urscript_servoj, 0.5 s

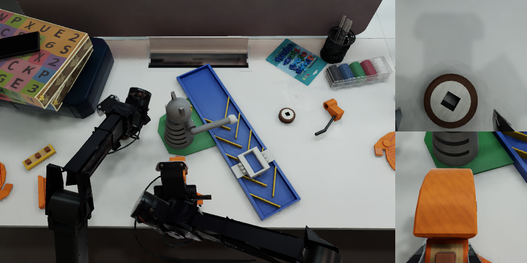R joints 68 114 90 -41 42 55, 283 72 110, 71 3 -70, 4 -100 0, 31. L joints -15 125 99 -47 -26 -57, 486 249 42, 35 36 -87, 72 -69 0, 74. Camera 5 1 938, 47 2 -88, 0 -100 -2
servoj([1.1793, 1.9846, 1.5641, -0.7164, 0.7332, 0.9685]) # right
rq_move(165) # right
servoj([-0.2672, 2.1745, 1.7356, -0.8182, -0.4588, -0.9904]) # left
rq_move(41) # left

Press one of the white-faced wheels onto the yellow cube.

servoj([1.1803, 1.9839, 1.5537, -0.7021, 0.7320, 0.9679]) # right
rq_move(255) # right
servoj([-0.2490, 2.2171, 1.7201, -0.7562, -0.4516, -0.9764]) # left
